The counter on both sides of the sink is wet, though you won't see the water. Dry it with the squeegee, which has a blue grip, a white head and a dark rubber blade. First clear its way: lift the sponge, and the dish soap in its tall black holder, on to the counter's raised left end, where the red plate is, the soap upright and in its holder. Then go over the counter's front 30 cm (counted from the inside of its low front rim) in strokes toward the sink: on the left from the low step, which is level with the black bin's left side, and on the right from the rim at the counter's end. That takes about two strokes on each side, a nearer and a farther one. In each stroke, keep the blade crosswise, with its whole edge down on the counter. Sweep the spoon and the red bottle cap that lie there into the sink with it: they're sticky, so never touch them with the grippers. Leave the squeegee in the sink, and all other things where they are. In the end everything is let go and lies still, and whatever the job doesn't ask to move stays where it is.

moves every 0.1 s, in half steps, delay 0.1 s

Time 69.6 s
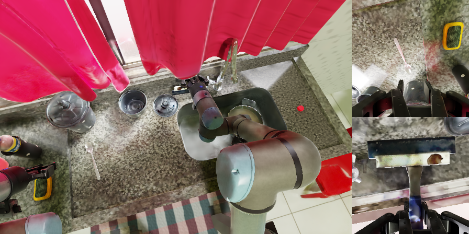C569 R516693385475534590403486478025 L391670271503592539400506492042

R504494493499502504490
R502494492
R502496494
R502494494
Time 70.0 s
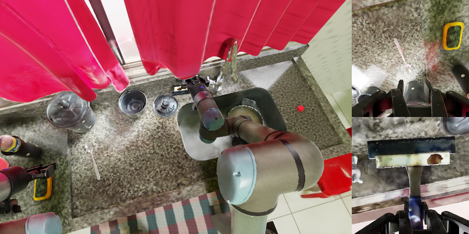C569 R516693384475535590403484479025 L391670271503592539400506492042

R501494496501500502490
R502494494
R501494496
R503496495499500502490
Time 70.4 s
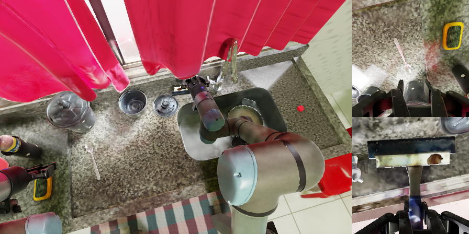C569 R516692383475534591404483479025 L391670271503592539400506492042

R503494495
R503496495
R502496494499502502490
R501494496
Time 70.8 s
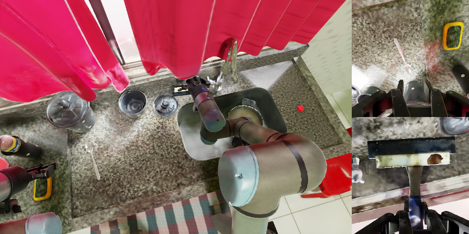C569 R517692382474534590404482480025 L391670271503592539400506492042

R501494496
R499496498
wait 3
R505498497
R520498493496498493490
R541498484488494484490
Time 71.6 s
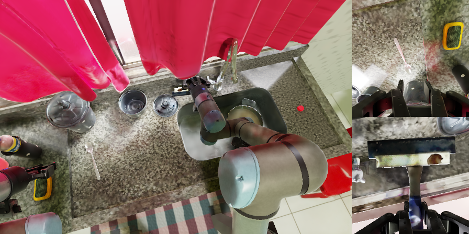C569 R518691381475535590404482480025 L391670271503592539400506492042

R563500471479490478490
R578502455476486475490
R588506434472484474490
R591508416470480473490
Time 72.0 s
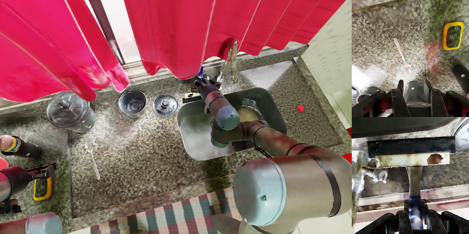C569 R531692374475552582404494474025 L391670271503592539400506492042

R587512397467478477490
R579516382468476481490
R567518373471478486490
R554520374473478491490
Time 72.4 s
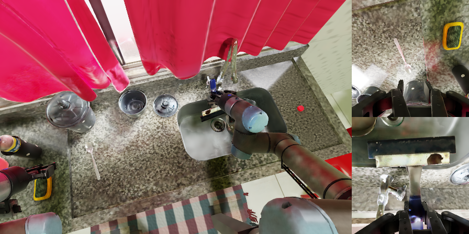C569 R546695353472571565408500461025 L391670271503592539400506492042

R540518382476480496490
R527516398480482499490
R517512420487488501490
R509508451493492502490
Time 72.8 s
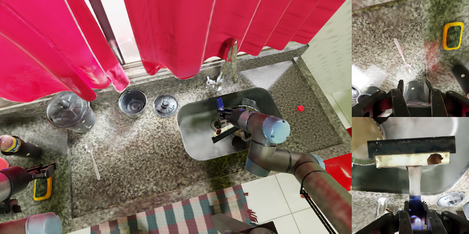C569 R552698333467579552413496451025 L391670271503592539400506492042

R504504478
R501502496
hold
hold
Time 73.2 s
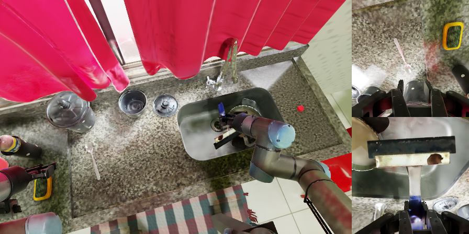C569 R552698331466579550413494450025 L391670271503592539400506492042

hold
R503500503499500498490
R510502511499498498490
R520502526497494495490
R531504539496490493490
R542504553494486490490
R552506559492484490490
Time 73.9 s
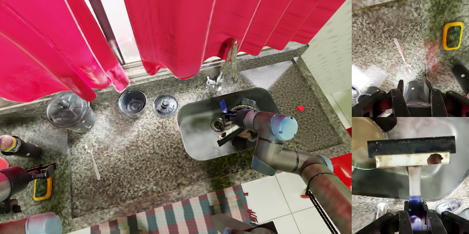C569 R557699337467582546416497446025 L391670271503592539400506492042

R563506568492482490490
R572506573490480489490
R583508576490476489490
R593508577489472489490
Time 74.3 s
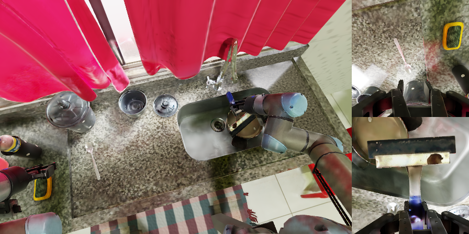C569 R569700350467587537424498435025 L391670271503592539400506492042

R600508576488470491490
R607508572487468493490
R614508568489466495490
R619506559488464497490
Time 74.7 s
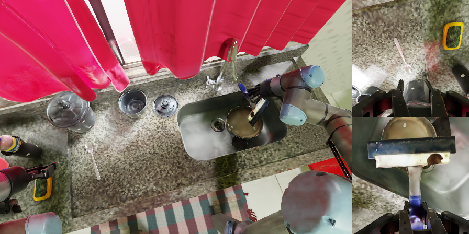C569 R588702363465591523438496421025 L391670271503592539400506492042

R621506551489462501490
R624504541491462504490
R624502531492462508490
R620500522493462511490
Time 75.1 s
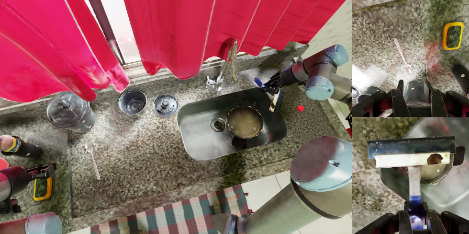C569 R611702371459591508459490409025 L391670271503592539400506492042

R619498511494462513490
R615498502496462515490
R611496494497464518490
R605494487499466520490
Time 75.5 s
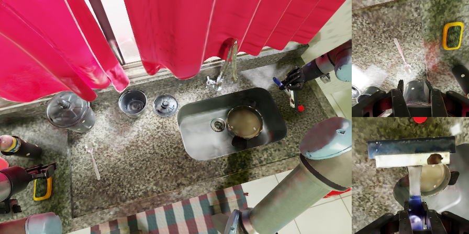C569 R632702372450587495483484403025 L391670271503592539400506492042

R597492478503468521490
R588492472505470522490
R580492470505474522490
R573490468505476522490
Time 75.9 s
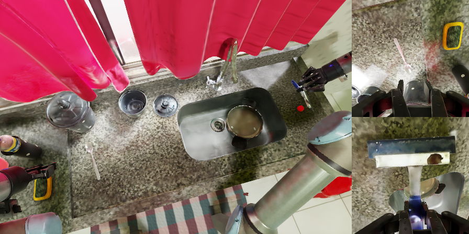C569 R648700367441579486504486401025 L391670271503592539400506492042

R565490467507480520490
R554490467507482520490
R546490469507484519490
R536492472506486516490
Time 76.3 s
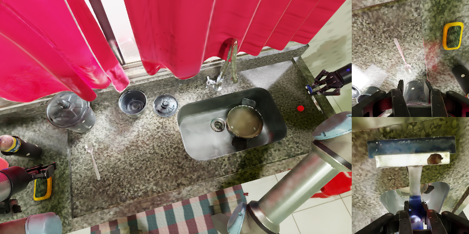C569 R659698362433571481518491402025 L391670271503592539400506492042

R529494477505490512490
R521496483504494509490
R513498489503496505490
R506500493
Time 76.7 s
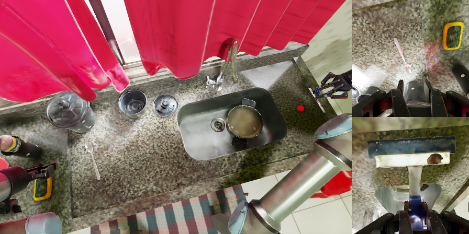C569 R663697358429568480523495403025 L391670271503592539400506492042

hold
hold
hold
hold
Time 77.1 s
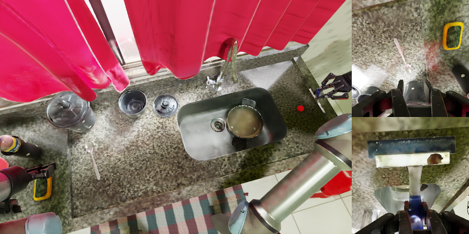C569 R663697358429568480524496403025 L391670271503592539400506492042

R504510501
R506522500501502502490
R506532500
R504536499
R504530501499500502490
R491520495498502508490
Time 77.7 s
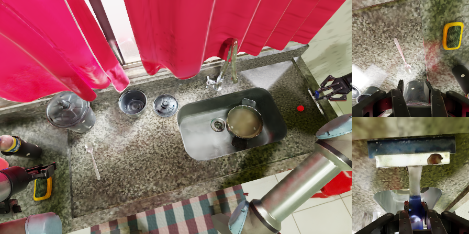C569 R664702358428567481523496403025 L391670271503592539400506492042

R479508492496502514490
R467502491497502512490
R469500494498500506490
R467502493
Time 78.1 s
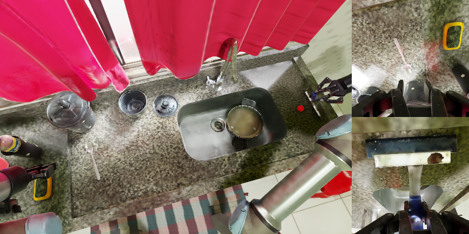C569 R660703356424562480522496403025 L391670271503592539400506492042

R467500493
R465500493499500502490
R465500493
R467500493
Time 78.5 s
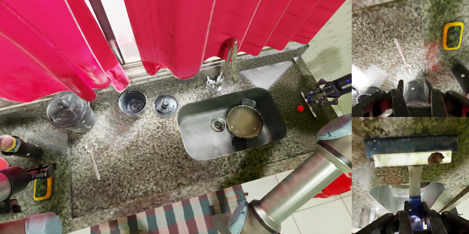C569 R654703355424562480523496403025 L391670271503592539400506492042

R471500492
R470498494499500502490
R469498494
R467500493
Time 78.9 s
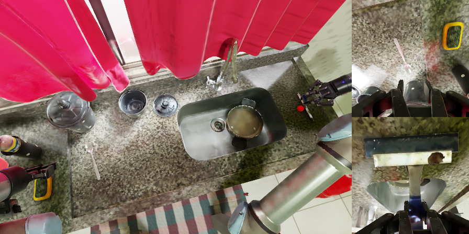C569 R649703353423561480523496403025 L391670271503592539400506492042

R467500493
R467500493499500502490
R467500493
R467500493
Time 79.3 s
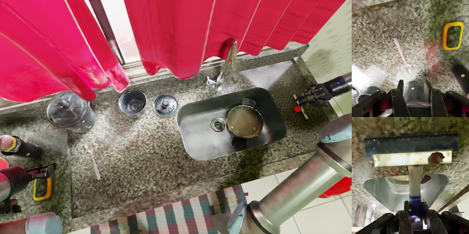C569 R643703352423560480523496403025 L391670271503592539400506492042

R470500494
R470498494499500502490
R469500492
R465500493
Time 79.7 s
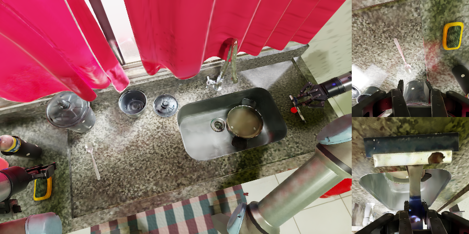C569 R638703350422560479523496403025 L391670271503592539400506492042

R465500493499500502490
R467500493
R467500491
R467500491499502502490
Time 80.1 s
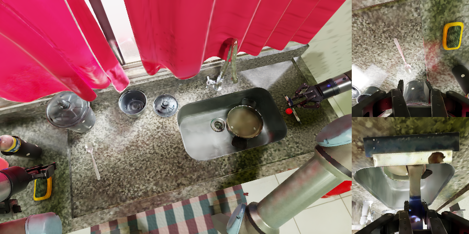C569 R632703349422559479523496403025 L391670271503592539400506492042

R470498494
R470500494
R469500494
R465500493499500502490
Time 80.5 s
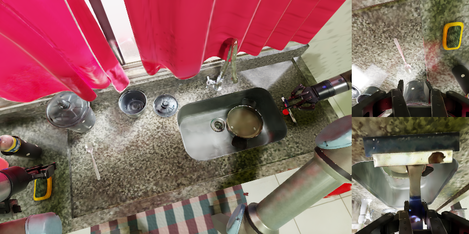C569 R627703347421559480522496403025 L391670271503592539400506492042

R467500493
R467500493
R467500491
R465498491499500502490
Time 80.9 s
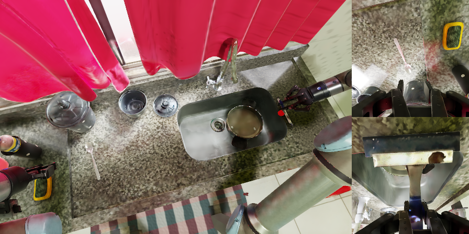C569 R621703346421558480522496403025 L391670271503592539400506492042

R471500492
R470500494
R470500494
R467500493499500502490
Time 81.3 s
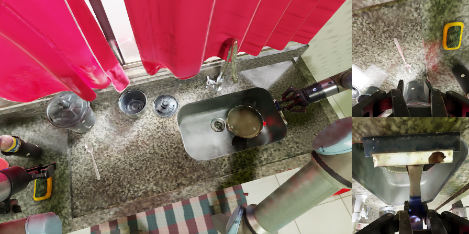C569 R616703344421557480522496403025 L391670271503592539400506492042

R467500493
R465500493
R467500491499500502490
R469500492
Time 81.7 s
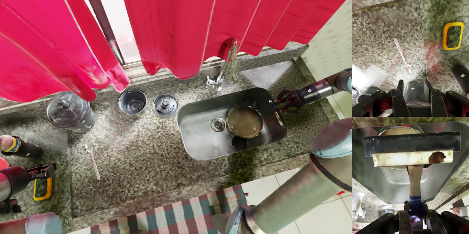C569 R610703343420556479523496403025 L391670271503592539400506492042

R473500493
R480500497
R490460499
R496420501
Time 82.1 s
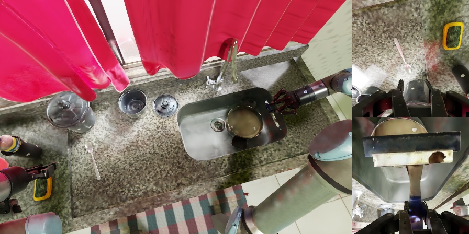C569 R607702342420556479523496403025 L391670271503592539400506492042

R498428501
R499470502
hold
hold
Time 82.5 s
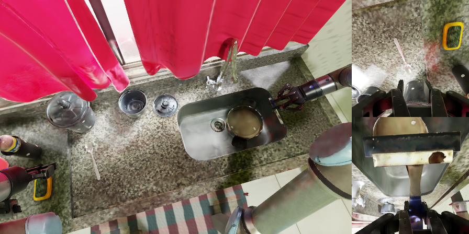C569 R607693342420556479523496403025 L391670271503592539400506492042

R518502501
R568504500
R638506493
R698508478498498499490
R729510457
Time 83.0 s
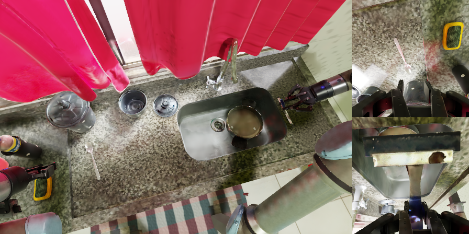C569 R627693341420556479523496403025 L391670271503592539400506492042

R734512436
R713512424499498502490
R671510425
R608508446
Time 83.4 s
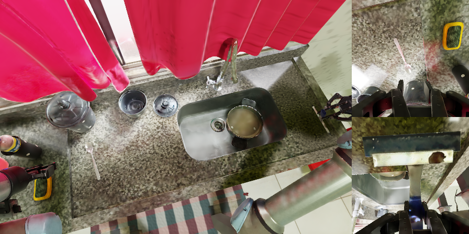C569 R667695328420556478524496403025 L391670271503592539400506492042

R548504474
R512502495
hold
hold
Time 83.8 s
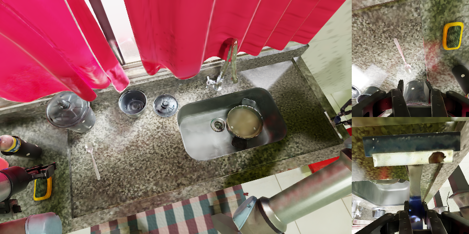C569 R673695325420556478524496403025 L391670271503592539400506492042

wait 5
R502512501499500502490
R504524499
R504534499499500504490
R504534499
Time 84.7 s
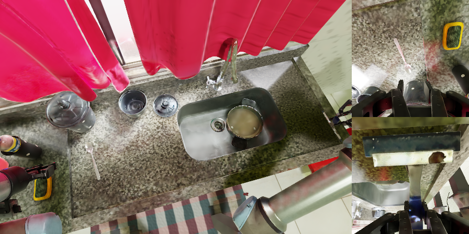C569 R673699325419555477524496403025 L391670271503592539400506492042

R504532499499502504490
R493516496498502508490
R479506492496502514490
R469502492497500512490
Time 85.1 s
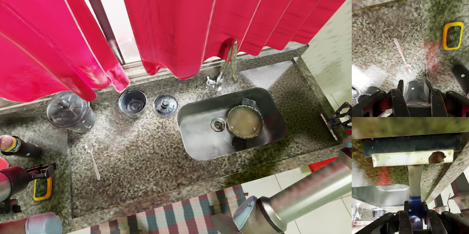C569 R672702325417550477524496403025 L391670271503592539400506492042

R467502491498500506490
R467500491
R467496491499500502490
R469498492
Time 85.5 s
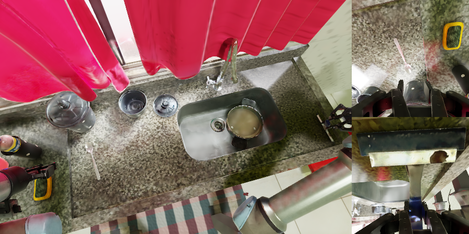C569 R666703323415548477524495403025 L391670271503592539400506492042

R467498491
R467498491
R471496492
R473496493499502502490
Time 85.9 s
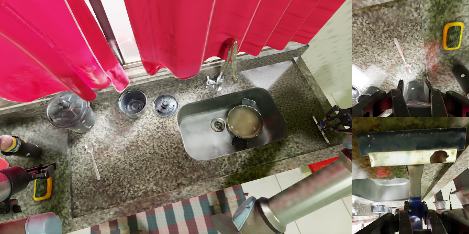C569 R661703321415547476524495403025 L391670271503592539400506492042

R473496493
R469498494
R467498493
R467498491
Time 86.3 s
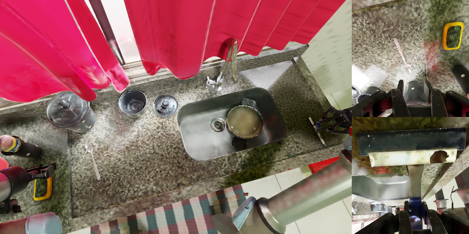C569 R655703320414546477524495403025 L391670271503592539400506492042

R467498491499500502490
R467498491
R473498493
R473498493
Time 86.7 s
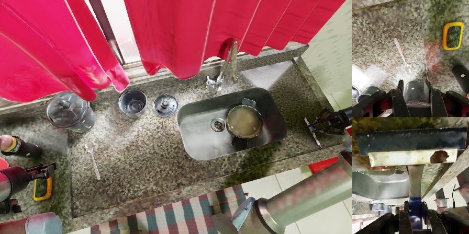C569 R650703318414545477524495403025 L391670271503592539400506492042

R471498492499500502490
R467498491
R467498491
R467498491
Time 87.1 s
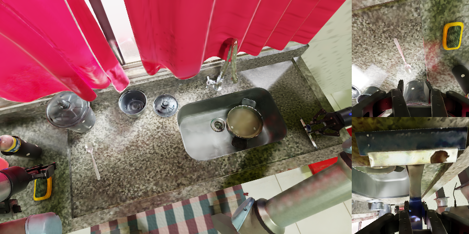C569 R644703317414544476524495403025 L391670271503592539400506492042

R467496491
R469496492499500502490
R473498493
R473500493
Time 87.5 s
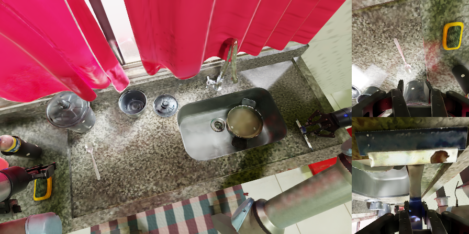C569 R639702315413543476524495403025 L391670271503592539400506492042

R471498492
R467498491499502502490
R467498491
R467498491
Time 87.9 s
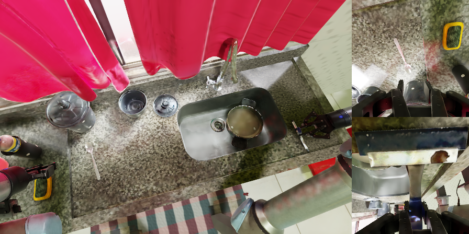C569 R633703314413542477524495403025 L391670271503592539400506492042

R467498493
R467498491501500502490
R473498493
R473498493
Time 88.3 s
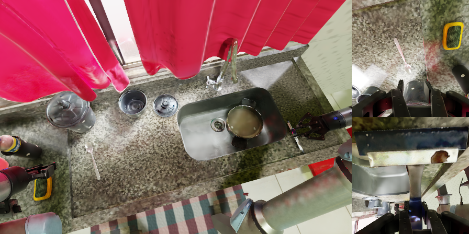C569 R628702312412542477524496403025 L391670271503592539400506492042

R470498494
R467498491
R467498491499500502490
R467498491
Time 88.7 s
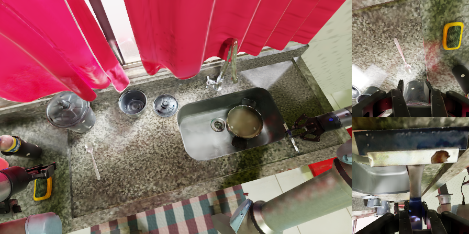C569 R622702311412541477524496403025 L391670271503592539400506492042

R467498491
R467498491
R473498493
R479456492499504502490
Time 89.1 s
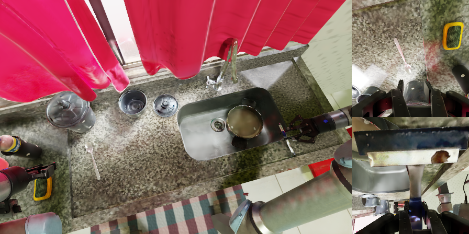C569 R617702310412541476524496403025 L391670271503592539400506492042

R483412493499510502490
R469392485500524500490
R458406480501534498490
R446420471501542498490
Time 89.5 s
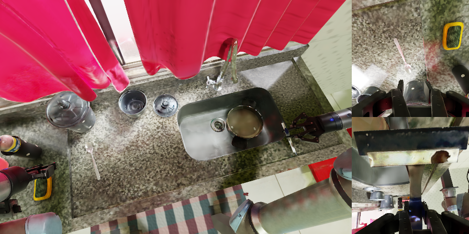C569 R611686307409540487512496401025 L391670271503592539400506492042

R449424474501542498490
R447426474501542498490
R449426474500540500490
R465454483500526500490
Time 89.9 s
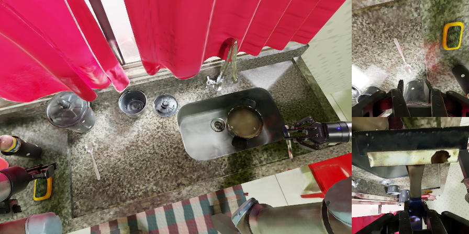C569 R602673302409541511486496401025 L391670271503592539400506492042

R486480492500512500490
hold
hold
hold
